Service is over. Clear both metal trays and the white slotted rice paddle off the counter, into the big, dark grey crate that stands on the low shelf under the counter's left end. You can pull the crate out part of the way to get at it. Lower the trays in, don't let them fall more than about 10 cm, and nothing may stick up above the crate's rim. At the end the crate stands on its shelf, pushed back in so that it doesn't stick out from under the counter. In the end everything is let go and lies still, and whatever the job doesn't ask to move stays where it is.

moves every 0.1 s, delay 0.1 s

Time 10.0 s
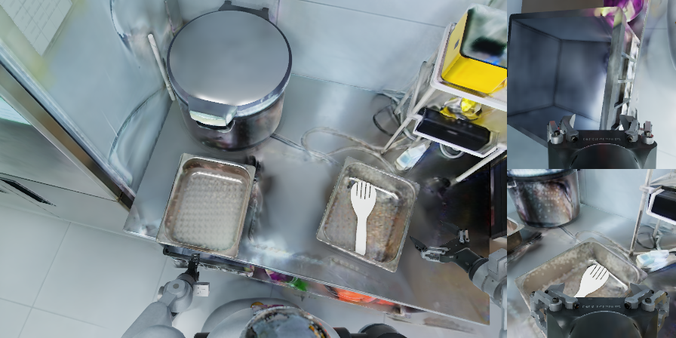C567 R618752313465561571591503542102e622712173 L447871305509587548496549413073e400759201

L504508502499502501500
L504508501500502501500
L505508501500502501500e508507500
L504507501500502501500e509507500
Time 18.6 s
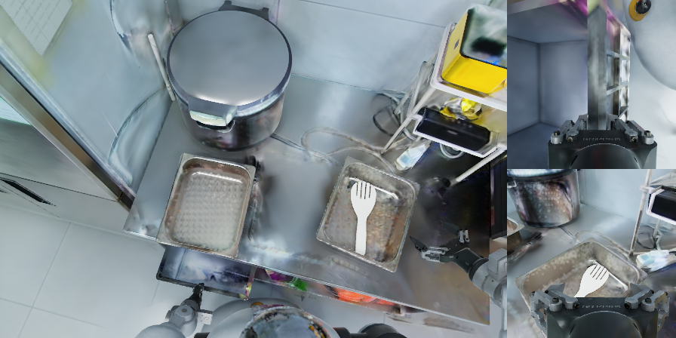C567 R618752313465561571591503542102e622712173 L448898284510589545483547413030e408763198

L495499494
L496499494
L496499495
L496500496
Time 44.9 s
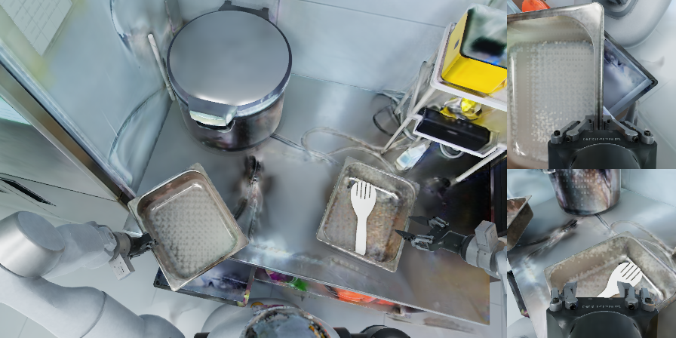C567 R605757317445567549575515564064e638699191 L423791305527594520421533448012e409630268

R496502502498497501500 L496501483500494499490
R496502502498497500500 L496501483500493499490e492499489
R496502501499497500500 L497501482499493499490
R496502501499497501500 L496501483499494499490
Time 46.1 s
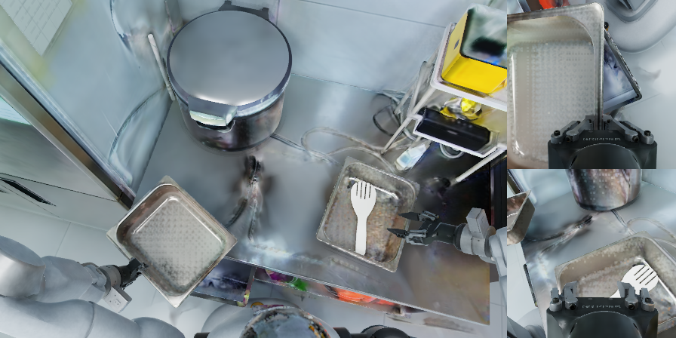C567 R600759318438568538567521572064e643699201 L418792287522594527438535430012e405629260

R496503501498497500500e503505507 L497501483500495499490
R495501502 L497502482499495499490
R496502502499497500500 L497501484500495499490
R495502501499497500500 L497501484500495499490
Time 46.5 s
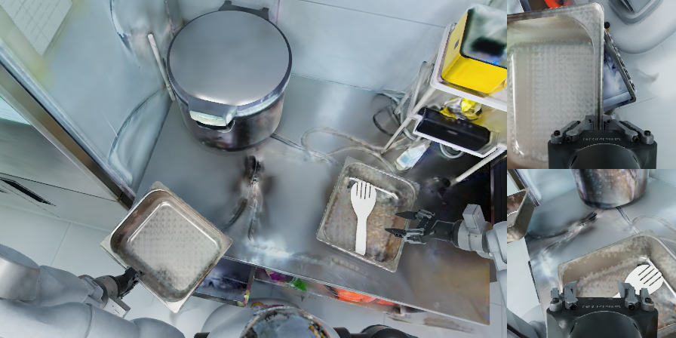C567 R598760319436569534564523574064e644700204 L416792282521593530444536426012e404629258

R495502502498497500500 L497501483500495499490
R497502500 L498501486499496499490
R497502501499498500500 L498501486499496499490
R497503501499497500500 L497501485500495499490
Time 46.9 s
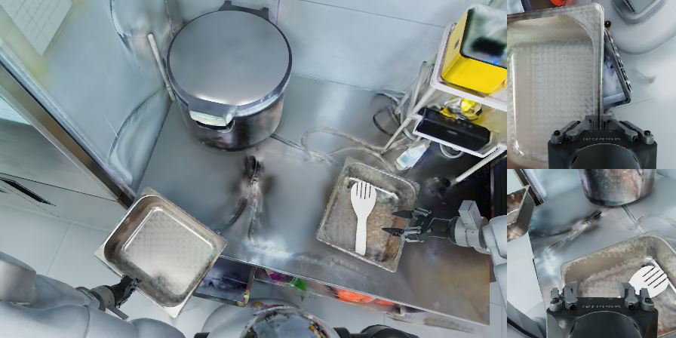C567 R596760319435570530561524575064e645699208 L414792277519593532449537422012e403629257

R495503501498496500500 L496502483500495499490
R495503501498497500500 L497501483500495499490
R496503501498497500500 L497501484500495499490
R496503500498497500500 L497501483499496499490
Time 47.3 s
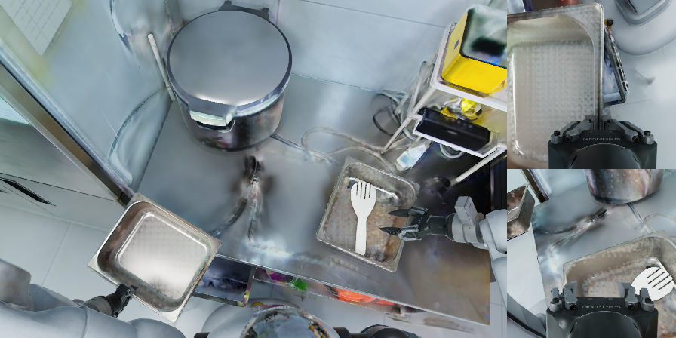C567 R594761319434570526558525578064e646699211 L411792272517593534455538419012e401630256

R496503501498497500500 L497501483499496499490
R497502501 L499501487500496499490
R497502501499498500500 L499502487500496499490
R496503500498498500500 L498502485500496499490
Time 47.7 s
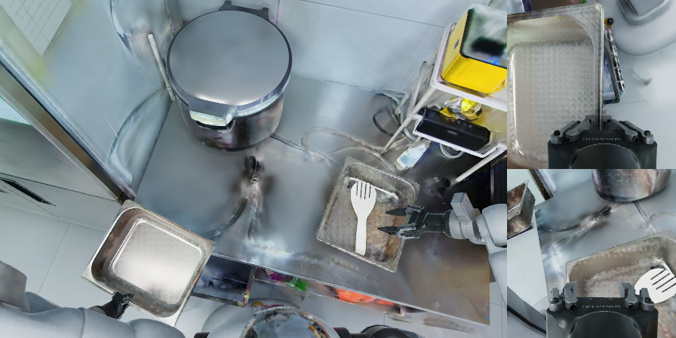C567 R593762320433571522555527579064e647699215 L409792267516592535461538417012e399631255

R495503500498497500500 L496502483500496500490
R495503500498497500500 L496502484500496500490
R496503501498497500500 L498502484499496499490
R496504500498497500500 L498501484500496499490
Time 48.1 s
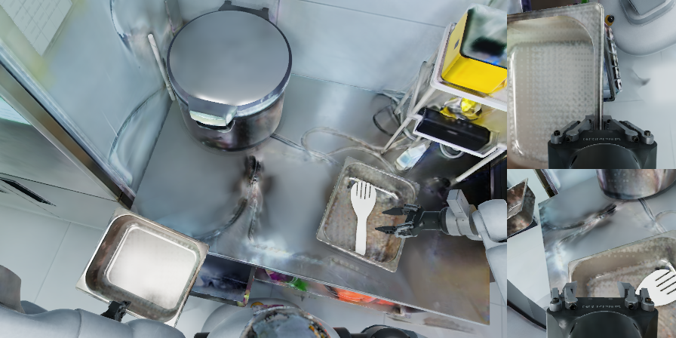C567 R591762320432571518552529581064e648698218 L407793261513592537466539415012e397634254

R496504500498497500500 L496501484500496499490
R497503500 L497502486499497499490
R496502501499498500500 L499505488499497499490
R496503500499497500500 L502509488
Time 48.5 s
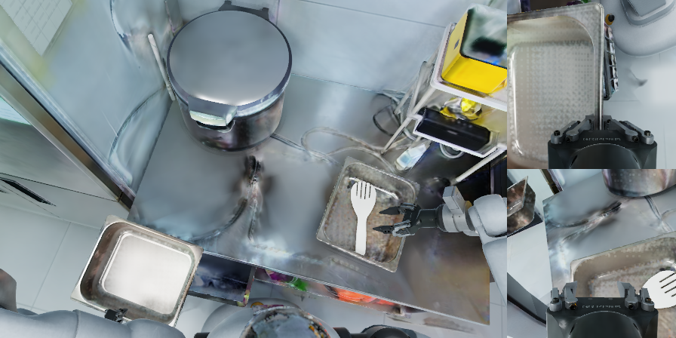C567 R589763320432572515549530582064e649698222 L406793256512592538471539413012e394636254

R495503500498496500500 L502511487500497499490
R496504500498497499500 L502510486
R495504500498497499500 L501510486499497500490
R495503500498497500500 L501510487499497500490
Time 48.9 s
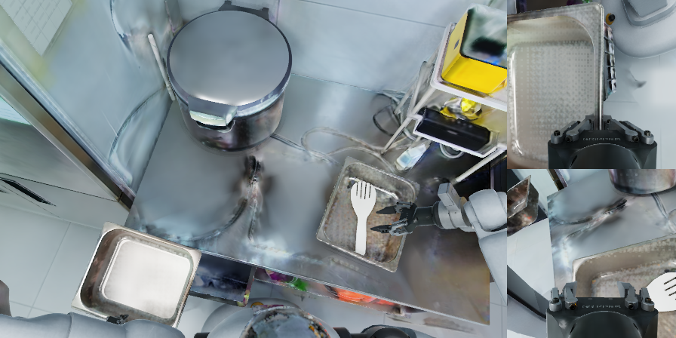C567 R587764320432572510545531583064e649698225 L406797252511592539474540412012e388641252

R495503501498497500500 L502510486499497499490
R498503500 L502506490
R497503499499498499500 L503508493
R497503499498498499500 L506512495
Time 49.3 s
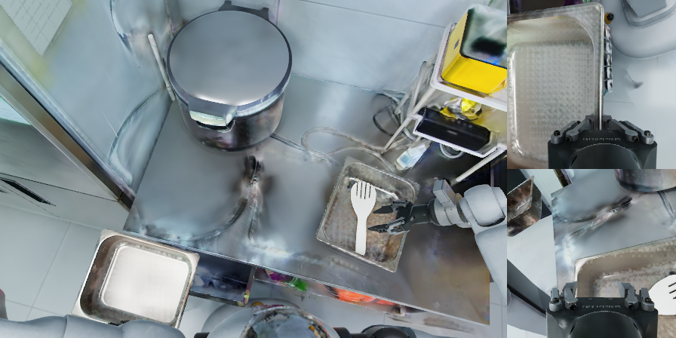C567 R586765320432573506543533584064e650698229 L406801249509592539477540411012e384646250

R495503500498497499500 L508514494
R496503500499497499500 L507513495
R495503500498497499500 L507513495
R495503500498497499500 L508514494
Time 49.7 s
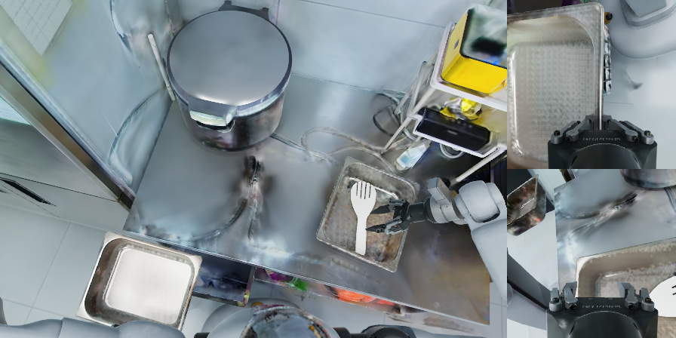C567 R584766320433574502540534585064e650698232 L407806248509592539477540411012e379653248

R495503500498497500500 L508514494499500500490
R497503499 L506510495
R497503499499498499500 L507510497
R497503499499497498500 L508512497
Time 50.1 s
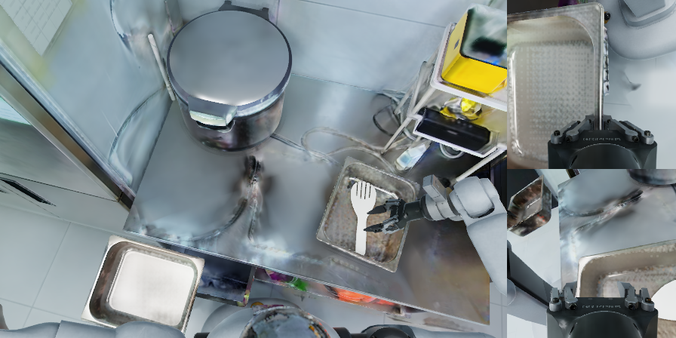C567 R582767320433574499537535586064e650698235 L409811246508592538478539411012e375659245

R495503499499497498500 L509513496
R495502500499497499500 L508513497
R495502499499497499500 L508514496
R495503499499497498500 L509513497499501499490
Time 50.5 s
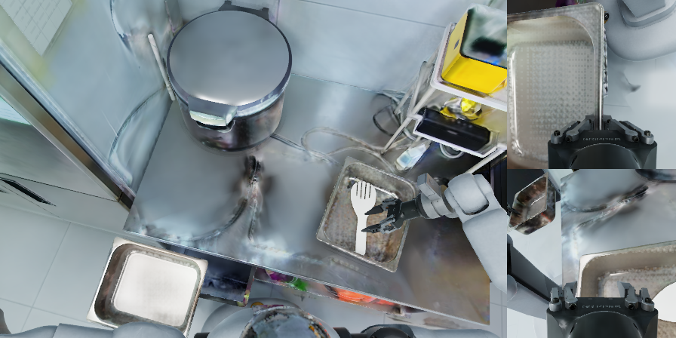C567 R581768320435576495535535587064e650697238 L411817246508592538478539411012e372665243

R495503499498497498500 L509513497
R495502499 L508510498
R497502499499498499500 L508510497
R498504498499498498500 L508512496499501500490
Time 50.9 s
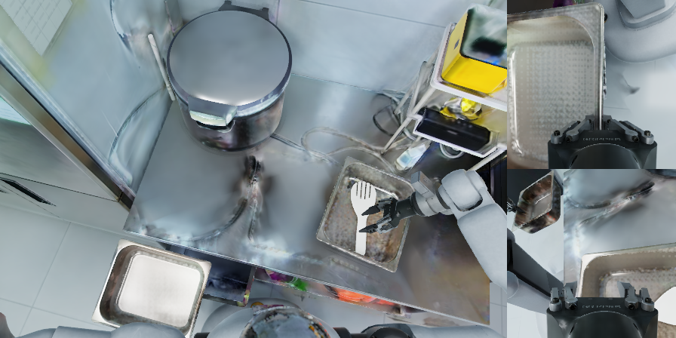C567 R579769319437577492533536587064e650697241 L413822245509592538478538410012e369672241

R496504498499498498500 L509513496
R495503498499498498500 L510513497
R495503498499497498500 L510513498
R495503498499497498500 L509513497499502499490
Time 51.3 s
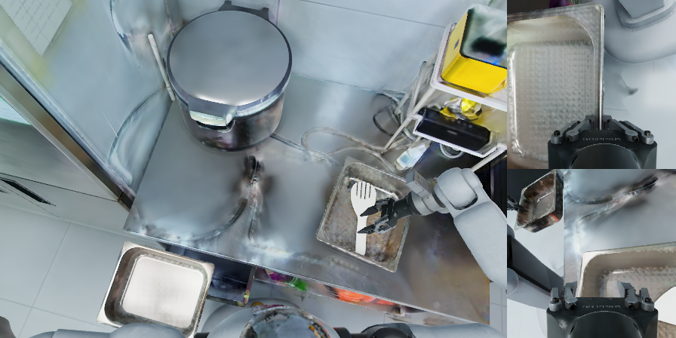C567 R578771319440579489531536588064e650697243 L415827245508593537477538410012e368678238

R495503498499498498500 L509512497
R496502498 L507509498
R497502498499498498500e500494505 L508510497
R497503498499498497500e500493506 L508512497
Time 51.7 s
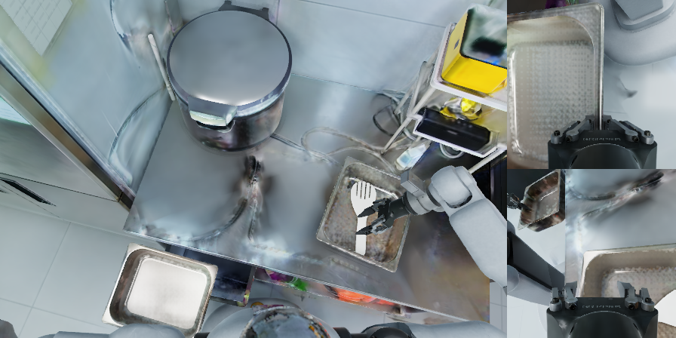C567 R577772318442580487530536588064e649697245 L417832244509593536477537410012e366684236

R496502498500498497500 L510513497
R496502498500498497500 L509513498
R497503498500498497500 L509512498499501500490
R496503498500498497500 L509512498
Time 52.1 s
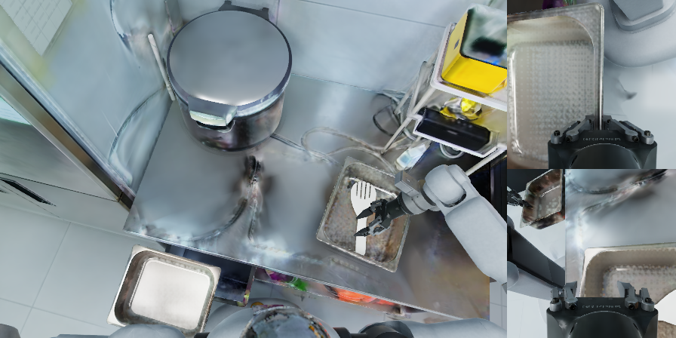C567 R576773317446583485529535589064e649696247 L419837243509593535476536410012e366691234

R497503497500498497500 L510512499
R497502498 L509510499
R497502498500499498500 L508510500
R498502497500499497500 L509511501500502499490
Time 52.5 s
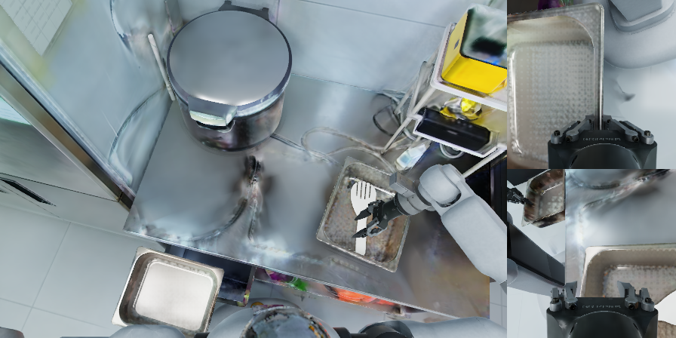C567 R575774316449584484529534589064e649695248 L422842243508593535476536410012e365697231

R498502497500498497500 L510511502
R498502497500498497500 L510512502
R497502497500499497500 L511512501499501500490
R497502497500499497500e500493502 L510512501
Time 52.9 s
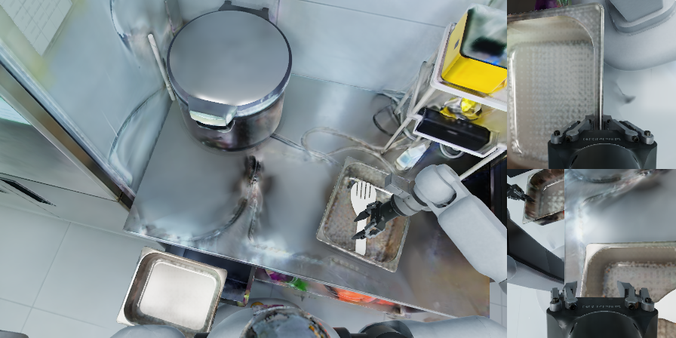C567 R575775315453587483529533590064e649695249 L424848244509594534475535410012e366703229

R498503497501499497500e499492503 L510512502
R499501497 L508509502
R498501497500499498500 L509507504
R499502497500499497500 L510508507
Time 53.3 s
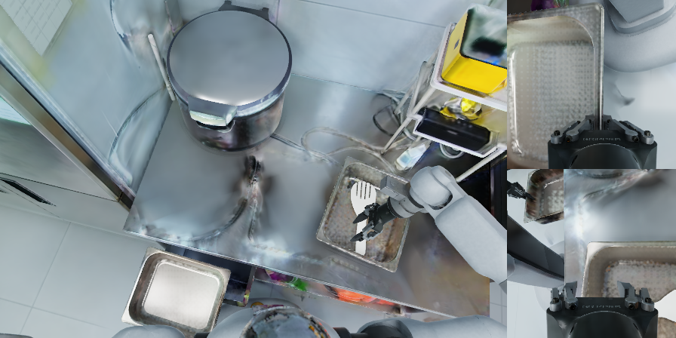C567 R574776314456588484529531590064e649692249 L426852244508594533475534409012e366708228

R499501497501499496500 L512509508
R500501497501499496500 L511509508
R500501496501499496500 L511509507499501500490
R499502496501500497500 L512509508
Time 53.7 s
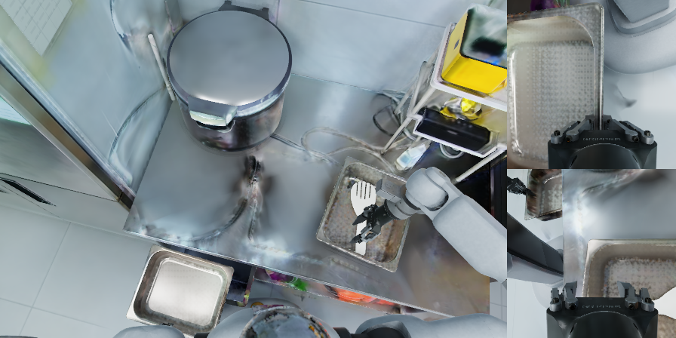C567 R574777313460590484530529591064e648687251 L429856247508594533475534409012e367713226

R499502496500499497500 L512508509e503513491
R500501497 L510506506e502509491
R500501497501500497500 L509504506
R500502497501500496500e495479503 L510504508
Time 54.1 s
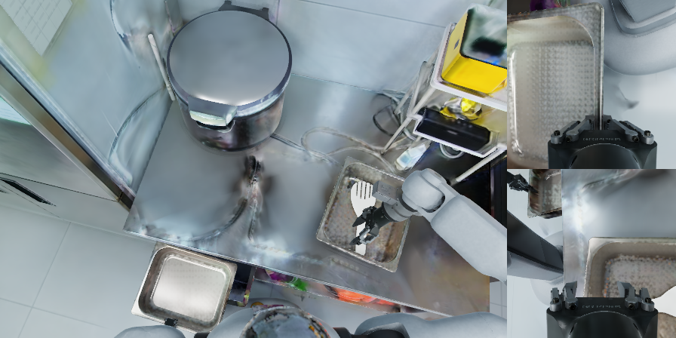C567 R574777312463592485531527591064e647681252 L432860251508594532475533409012e368718224

R501501495501499496500 L511504513
R501501496501499497500 L511503514500501499490
R500501496501500497500 L511504512
R500502496501500497500e494479504 L512504513e504511493
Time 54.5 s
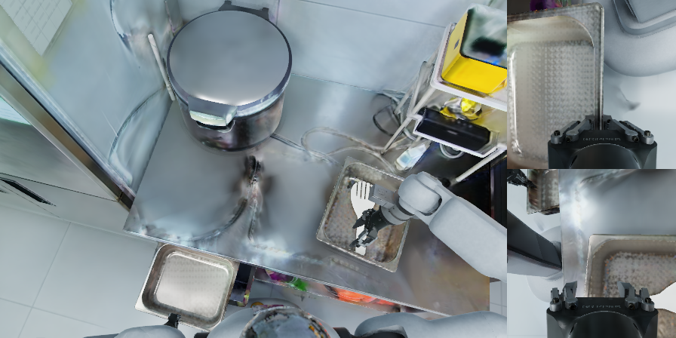C567 R574778311468594487532524592064e646675252 L434862255508595531475532409012e369721224

R501502495501500496500 L513503513e504512491
R502501496500500497500 L510502509
R500500496500499498500 L509501508499500500490
R500501497501500497500e492479505 L509501511
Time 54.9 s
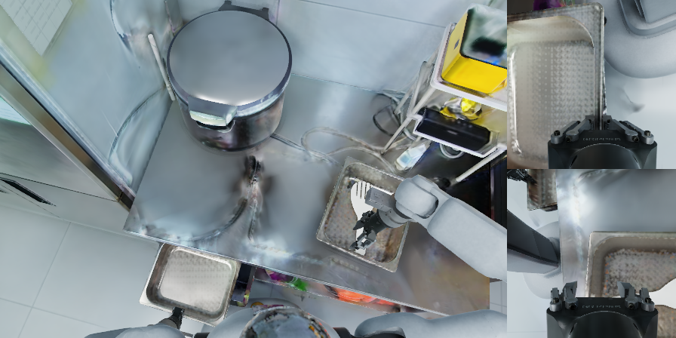C567 R574779309472595488533522592064e644669253 L436864259508595531475532409012e371725223

R500502496501500497500e490476505 L511499516
R503502495501499496500 L511499516
R502501495501500497500 L510500514e504509493
R500501496501500497500e490480504 L510500514e504510491
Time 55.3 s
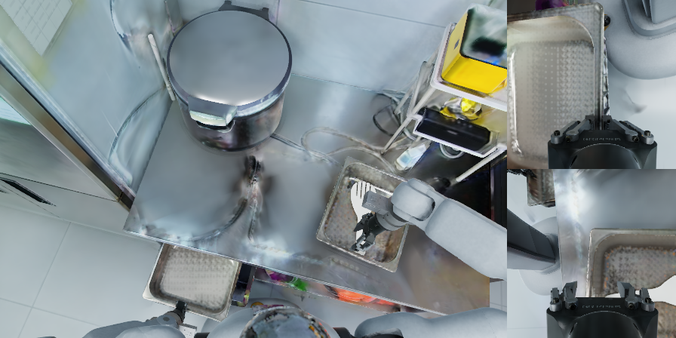C567 R575779308476596489534519592064e641663255 L439864265507595530475531408012e372728223

R500502497501500497500e487474507 L510500514
R503501496501500496500 L508500510
R501501496 L509500511500500499490
R500501496501500498500e487480505 L509499514
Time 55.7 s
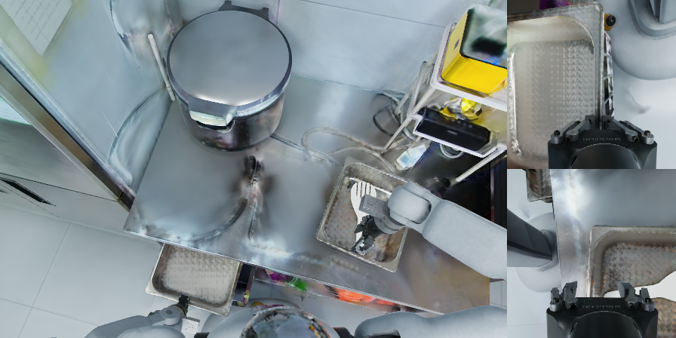C567 R575780307479597491535516592064e638657256 L440865269507595530475531408012e373731222

R501501496501500497500e483474508 L510499515e506511493
R504501494501500495500 L510499515e507513491
R502502495501500496500 L510500514500500500490
R500501495501500497500e484480507 L509500513
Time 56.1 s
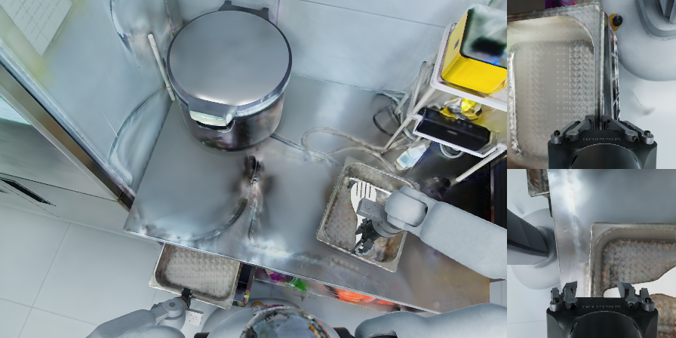C567 R576780306483598493536512592064e633650257 L443865275507595530476531408012e375735221

R500501496501500497500e479474509 L509499515
R504501496501500497500 L508499512
R502501496501500498500 L508499511500501499490e508512491
R501501496501501497500e481481507 L509500512e509514489
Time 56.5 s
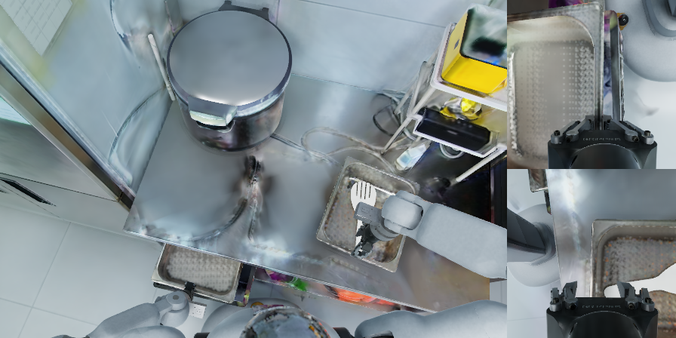C567 R576781305487599495537509592064e628644259 L445866280507595529476530408012e377739222

R501501495501501497500e475475511 L509499514
R504502494501500496500 L508499514500500500490
R502502494501500497500 L509499515
R501501495501500497500e479483508 L510499516e511516494
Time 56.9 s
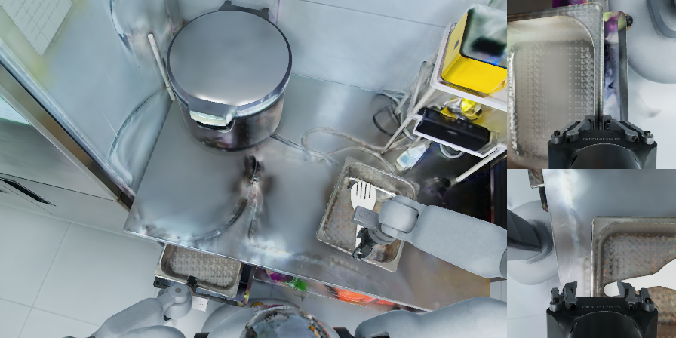C567 R576781303491600498538506592064e622638261 L447866285507596528477529407012e380744220

R501500496e472478511 L509500514e512516491
R504501495500500497500 L508500510
R503502495500501497500 L505499509
R502502495501500497500e477486509 L507499510500501500490
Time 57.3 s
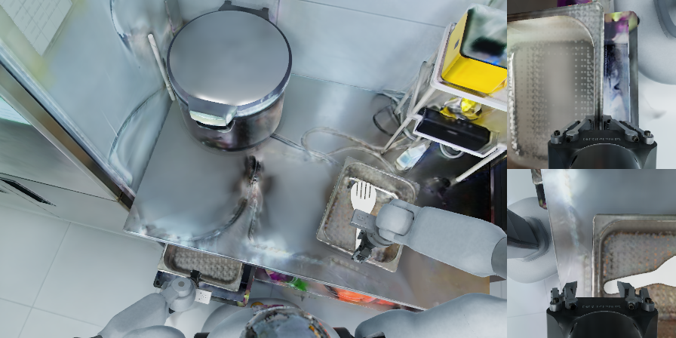C567 R577781302494600499539503592064e615632264 L449867290507596528477529407012e384748219

R501501497e472483511 L508499511e511513494
R504501495500500497500 L507499509e512514491
R502501496 L506499507
R500501496e485493506 L504499507
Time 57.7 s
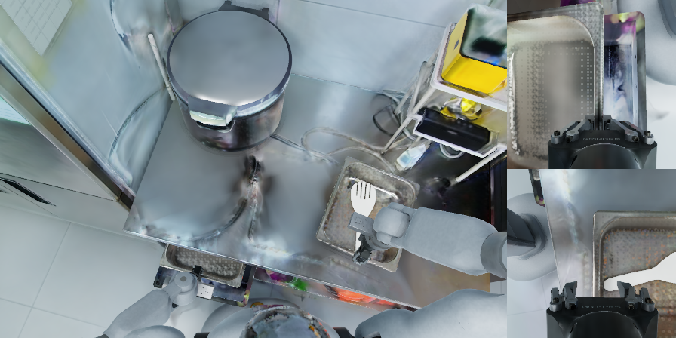C567 R578782301496600501540501592064e608628266 L450867294507596528476529407012e387752218

R501501498500500498500e482491507 L505498507
R503501497 L506498507e510510493
R500501497500500499500 L506499506500500500490e512512491
R500500498 L505499505
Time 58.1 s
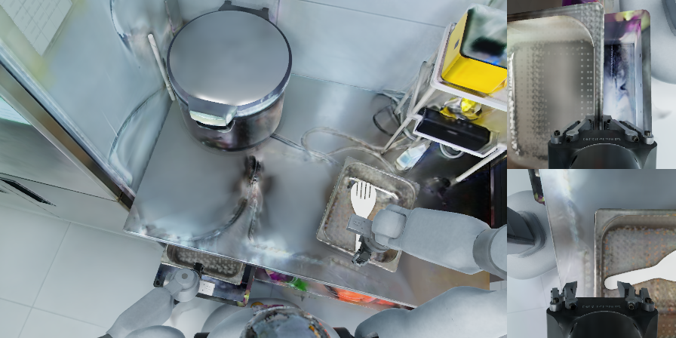C567 R578782301498600501540500592064e603626267 L451867296507596528476529407012e389755217

R501500498501500499500e487494504 L503499505
R501500498e485494505 L504498506
R502501497500500498500 L505497506e509508494
R500501498 L505498505e511509492
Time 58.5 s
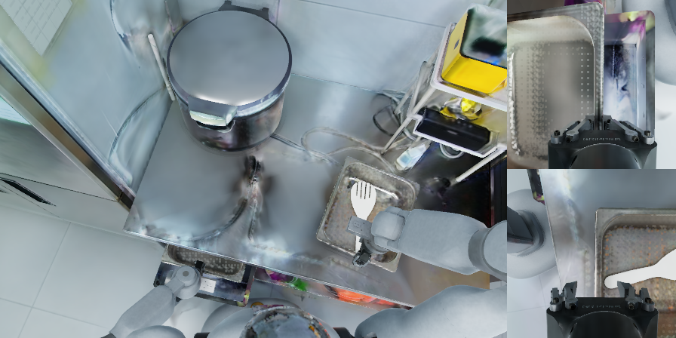C567 R578782300499600502540498592064e600625268 L451867298507596527477528407012e391757217

R500501498501500499500 L505499505
L504499505
R500500498500501499500 L504498506
Re489496504 L505498506
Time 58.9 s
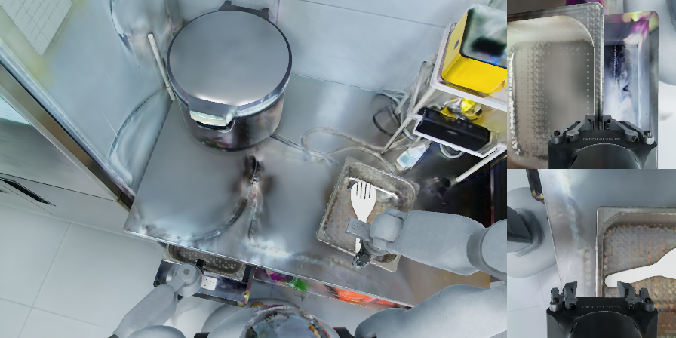C567 R578782299501600502540497592064e600625268 L452868300507596527477528407012e394759215

Re490496503 L504498503e508506495
L504498501e507505494
L503498500
L503498500
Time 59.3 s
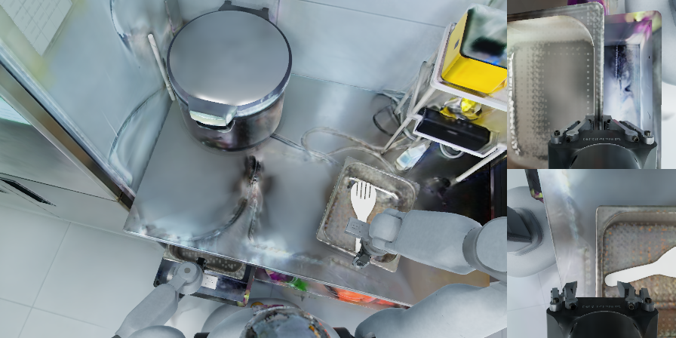C567 R578782299501600503541497591064e598624269 L453868301507596527477528407012e396760215

L503498500
L503498500
L503498501
L502498501
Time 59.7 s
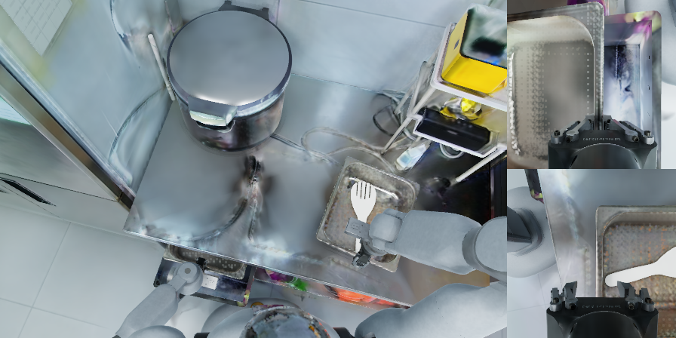C567 R578782299501600503541497591064e597624269 L453867301507596528477528407012e396760215

hold
hold
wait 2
R500501500501500499500 L500506501
R500503500 L500512502499500501490
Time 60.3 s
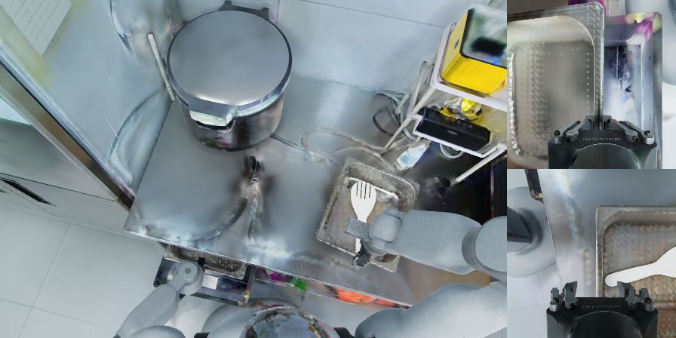C567 R578782300501600503541497591064e597624269 L453867301507596528477529407012e396761215

R499503499 L500513502
R500502501 L500513501
R500502502502500500500 L500515501e511508497
R501502503 L500516501e513509497
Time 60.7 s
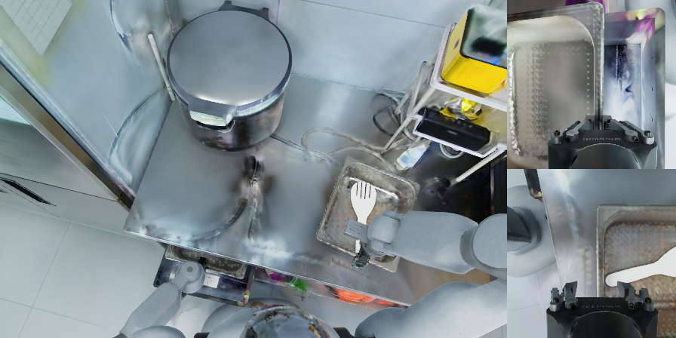C567 R578783299502600504541496591064e597624270 L454872302507596527476528407012e399763216

R500503500 L499516501
R500503501501500499500 L498516501499500501490
R500503501 L499516503
R499503500 L501515502
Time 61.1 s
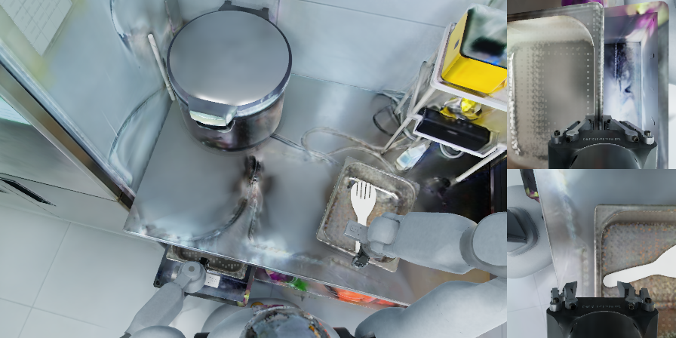C567 R579784300503600505541494591064e597625271 L454878302506596527476527407012e402766215

L500511500
R500502501502500500500 L500511499
R501503502 L501513501500500501490
R500504500501500499500 L501516500
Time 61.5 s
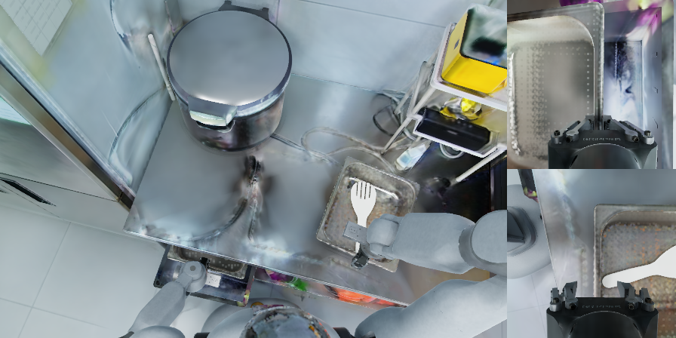C567 R579785300503600507540493591064e598625272 L454883303506596526476527407012e405768216

R500504501 L500517499
R500504500501500499500 L499516500
R500504501 L500516500
R499504501502500500500 L500516500
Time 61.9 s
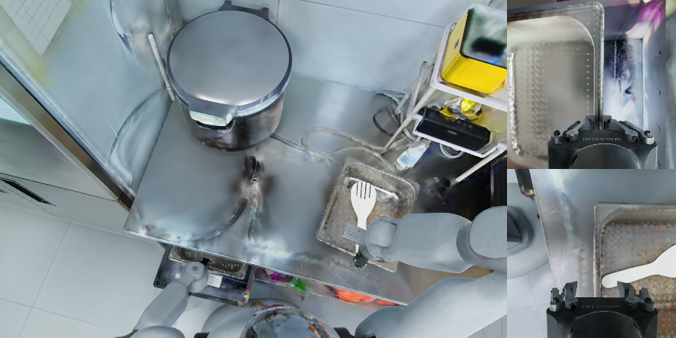C567 R579787300504600508540491591064e598627274 L454889303505596526476527407012e407770218

R500503501 L500511499
R500503499 L499511499
R500504501501500499500 L501514501
R500504502 L501516500
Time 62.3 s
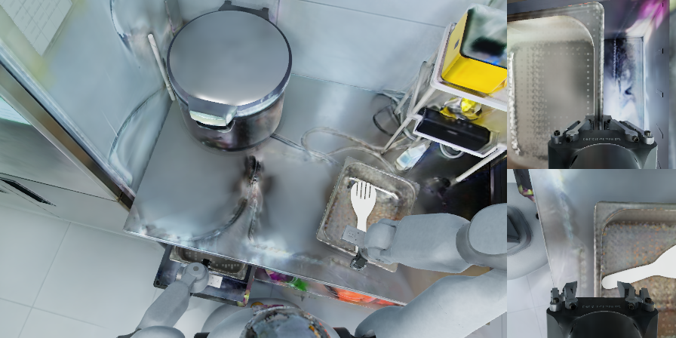C567 R579788300504599510540489591064e598628275 L454893303505596526476527407012e410771219

R499504500501500499500 L500516498
R500504501502500499500 L499516499
R500505500 L500516499
R500505501502500500500 L499516499
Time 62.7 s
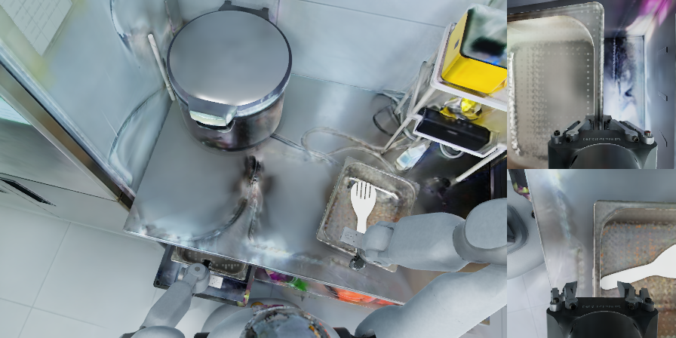C567 R579790301506599511540487591064e599629278 L454899303505596526476527407012e413773220

R500503502 L499512499
R499503499 L499512499
R500504501501500499500 L501513500
R500505501 L501515499
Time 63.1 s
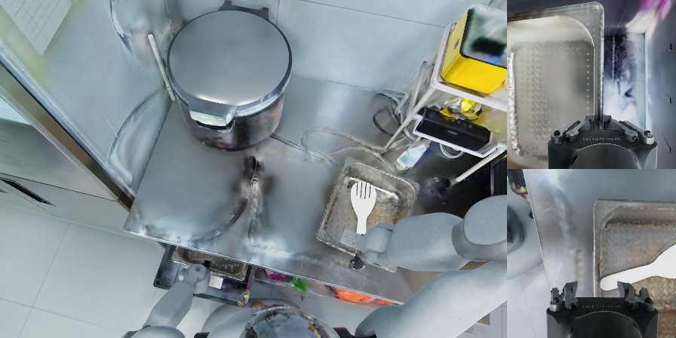C567 R579791301506599513540485590064e599630279 L454904303505596526476527407012e415775222

R499504500502500500500 L500516498
R500504501 L499517499
R500505500501500499500 L499517499
R500505501 L499516498
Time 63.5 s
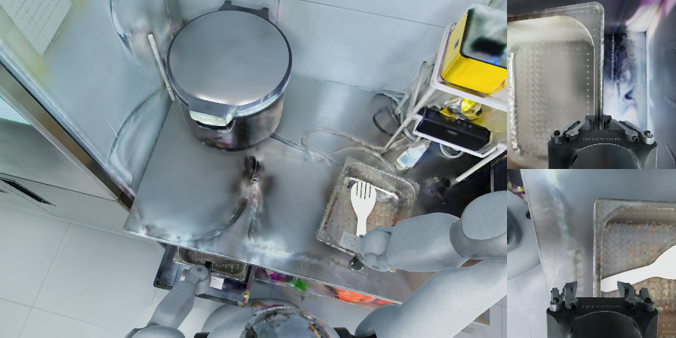C567 R579793301507599515540483590064e600632282 L454910303505596526476527407012e418776224

R499503501 L499511498
R501502502502500500500 L499511498
R501503503 L500513500
R500505499501500499500 L500516499
